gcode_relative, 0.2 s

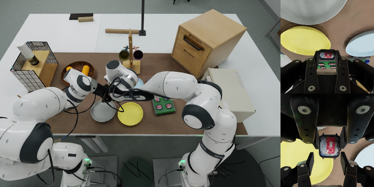R 388 116 112, -1 0 -100, 100 2 -1, 53. L 391 152 118, 2 -65 -76, 100 2 0, 37. Camera -156 -12 1037, 53 -2 -85, -1 -100 2

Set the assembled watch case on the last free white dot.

T1 G91 G1 X0.3 Y0.0 Z-0.4 A0.0 B0.0 C0.0 S52.3
T2 G91 G1 X0.1 Y0.0 Z0.4 A0.0 B0.0 C0.0 S0.0
